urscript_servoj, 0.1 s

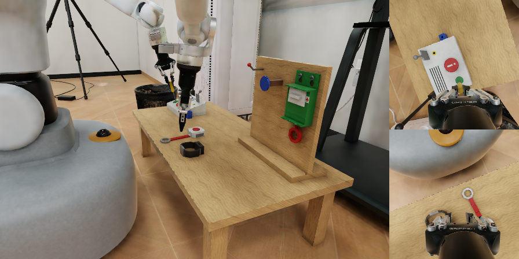R joints 30 72 -97 87 11 7 -55, 416 -52 284, -13 4 -99, 37 93 -1, 33. L joints -39 -33 102 -94 -11 14 45, 517 336 327, 25 -3 -97, -92 32 -24, 13. Camera 162 -740 559, 37 85 -36, 92 -40 0
servoj([0.5163, 1.2489, -1.7012, 1.5196, 0.1903, 0.1300, -0.9646]) # right
rq_move(171) # right
servoj([-0.6781, -0.5823, 1.7786, -1.6328, -0.1863, 0.2395, 0.7806]) # left
rq_move(222) # left

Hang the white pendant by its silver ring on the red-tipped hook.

servoj([0.4798, 1.3510, -1.6723, 1.4887, 0.0290, 0.3362, -0.9676]) # right
rq_move(134) # right
servoj([-0.6750, -0.5821, 1.7801, -1.6349, -0.1847, 0.2411, 0.7772]) # left
rq_move(255) # left
